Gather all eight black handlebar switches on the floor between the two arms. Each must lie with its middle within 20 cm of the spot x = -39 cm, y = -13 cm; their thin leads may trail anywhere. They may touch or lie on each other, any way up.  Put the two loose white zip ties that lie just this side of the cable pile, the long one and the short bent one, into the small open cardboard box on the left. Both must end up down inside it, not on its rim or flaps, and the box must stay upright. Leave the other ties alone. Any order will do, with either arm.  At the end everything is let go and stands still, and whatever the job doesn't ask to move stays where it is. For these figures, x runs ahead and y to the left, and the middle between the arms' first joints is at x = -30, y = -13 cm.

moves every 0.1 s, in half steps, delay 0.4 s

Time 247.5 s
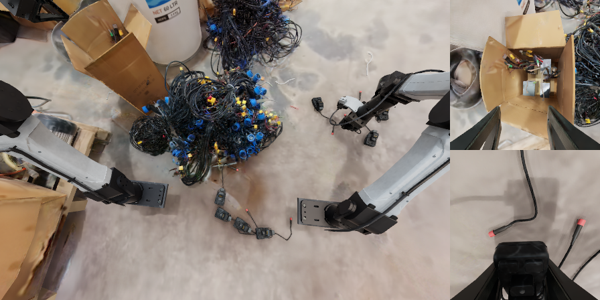C576 R629665317500600498573501569041 L394569358515584551568529433050

R434460455
R432468456504500499490
R432476459506500498490
R432478459506502498490
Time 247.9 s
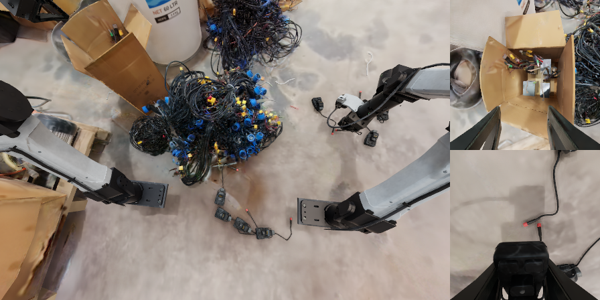C576 R619657311500600497572502569041 L394569358515584551568529433050

R432478456504502499490
R435480456504504499490
R436482458507504500490
R433482457507504500490
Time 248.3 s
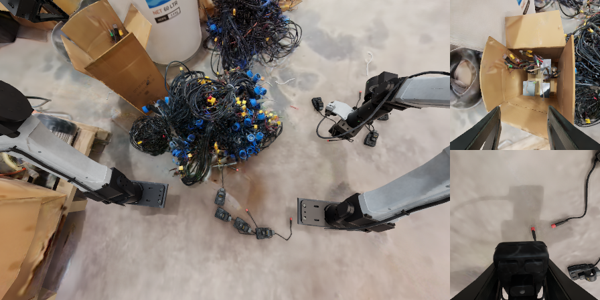C576 R606654302500600496570503571041 L394569358515584551568529433050

R432484456506504501490
R432484456506504501490
R433486457506506501490
R432486456506506501490
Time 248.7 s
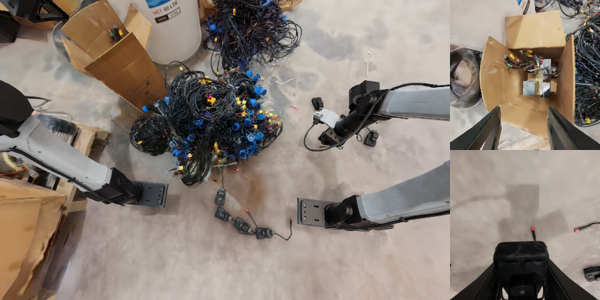C576 R595654294501600497569502572041 L394569358515584551568529433050

R431488457506506501490
R432490456504508502490
R432490456504508502490
R434490455504510502490
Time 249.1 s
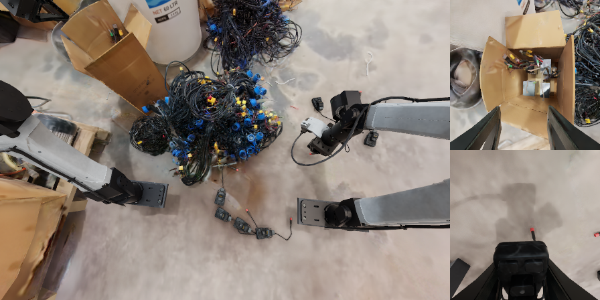C576 R583653286502600497568501573041 L394569358515584551568529433050

R432490456504510502490
R432492456504510502490
R434492455504510502490
R435492453504510502490
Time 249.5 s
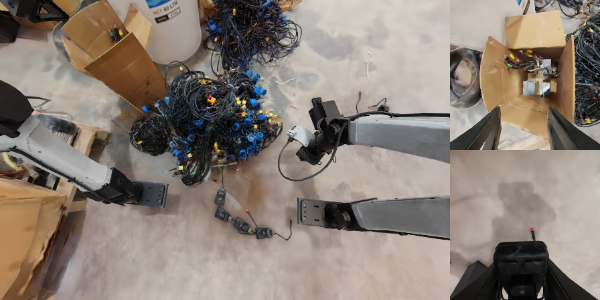C576 R570652278503600497566500575041 L394569358515584551568529433050

R435492453505512504490
R435494453504512505490
R436494451502512503490
R436494451502512503490
